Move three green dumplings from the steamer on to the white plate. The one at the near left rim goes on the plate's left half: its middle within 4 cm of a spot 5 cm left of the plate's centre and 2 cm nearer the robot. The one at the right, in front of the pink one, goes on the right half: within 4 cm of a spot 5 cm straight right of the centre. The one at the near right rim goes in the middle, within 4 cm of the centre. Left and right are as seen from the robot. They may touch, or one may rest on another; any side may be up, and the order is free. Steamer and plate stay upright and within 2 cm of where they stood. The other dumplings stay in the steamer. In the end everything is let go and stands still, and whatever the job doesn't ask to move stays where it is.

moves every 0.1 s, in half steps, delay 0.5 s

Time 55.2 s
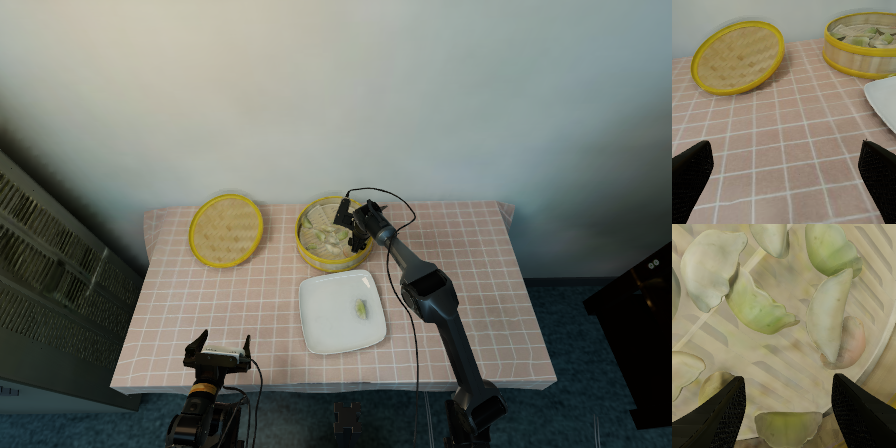C556 R515742402495595532536471589057 L429718316504538593599511492100

R497454512516536513500
R496462517520542513500
R497472522522544510500
R496476524522546510500
R498476525522546510500
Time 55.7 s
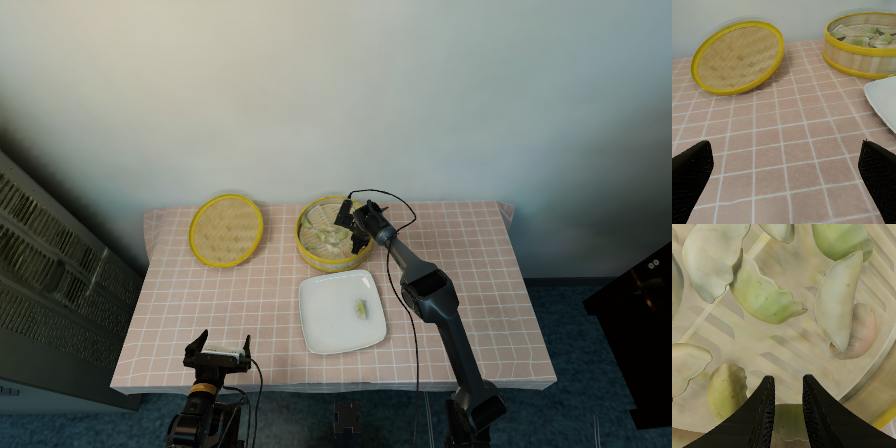C556 R517741400497596529544475586018 L429718316504538593599511492100

R499474523524546511500
R499474523524546511500
R499474523524544511500
R497474522524544511500
R497478522522544510500
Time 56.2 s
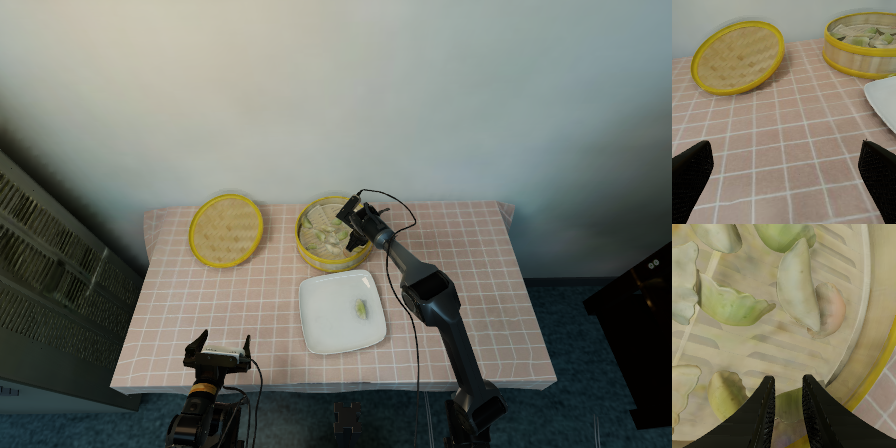C556 R518739400504593537569471566018 L429718316504538593599511492100

R498482521521546509500
R501486520519546508500
R502486518519546508500
R503486517519544508500
R502486516517538507500
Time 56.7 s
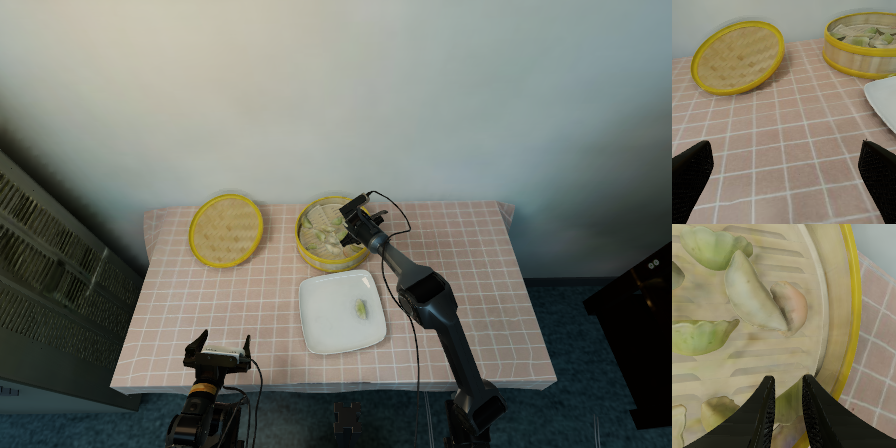C556 R518738402514588545588468536018 L429718316504538593599511492100

R502486516516530505500
R503488514512518503500
R506490513509510501500
R507490512507504500500
R508492513506500502500
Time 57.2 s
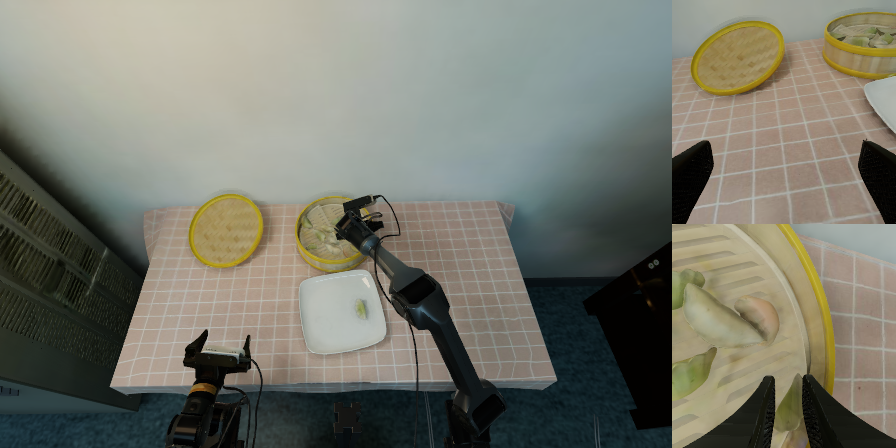C556 R519737404525585547595470504018 L429718316504538593599511492100

R507492512506500502500
R502486511506500502500
R501482513508500503500
R503482514509500501500
R502482516506500502500
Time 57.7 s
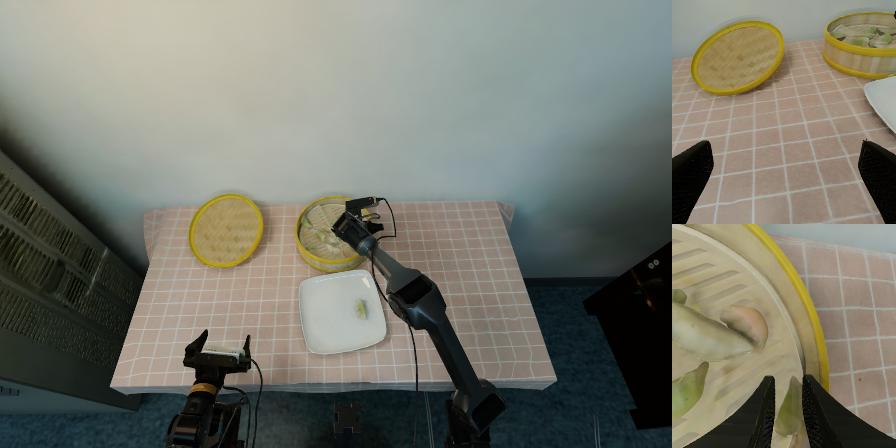C556 R520738403528584546595470496018 L429718316504538593599511492100

R500482514506500502500
R501484513506498502500
R503490509
R503492507
R499496504
